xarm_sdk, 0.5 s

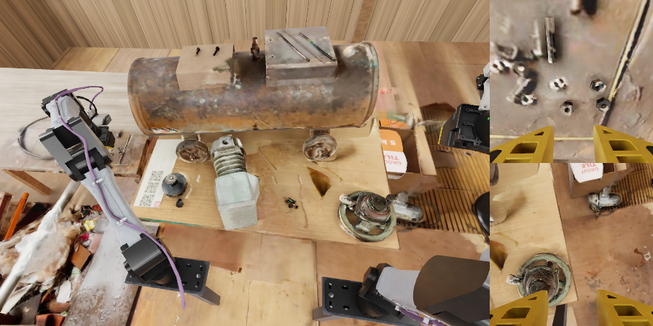R 254 -350 297, 43 -10 -90, -20 -98 1, 29. L 391 618 -7, 12 2 -99, 21 -98 0, 23. Camera -90 -20 694, 54 14 -83, 14 -99 -7
right.set_servo_cartesian([254.3, -350.1, 296.9, 179.4, -26.1, -11.3])
right.set_gripper_position(268)
left.set_servo_cartesian([391.0, 617.5, -7.1, 179.8, -7.1, 12.3])
left.set_gripper_position(211)

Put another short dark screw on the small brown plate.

right.set_servo_cartesian([254.2, -349.8, 297.2, 179.5, -26.1, -11.3])
right.set_gripper_position(265)
left.set_servo_cartesian([366.7, 595.7, 118.0, 182.9, -9.5, 9.4])
left.set_gripper_position(203)
